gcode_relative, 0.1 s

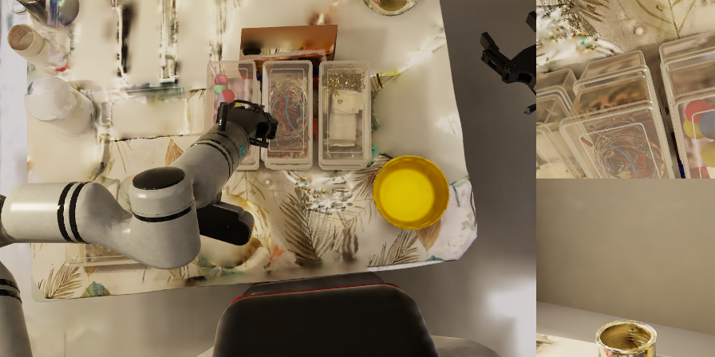R 419 -321 212, 92 27 -29, 29 -96 1, 64. L 371 42 164, 53 -23 -82, 38 92 -1, 4. Camera 147 -17 866, 17 7 -98, -10 -99 -9

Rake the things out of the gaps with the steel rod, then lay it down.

T2 G91 G1 X11.9 Y-2.0 Z-0.3 A0.0 B0.0 C0.0 S0.0
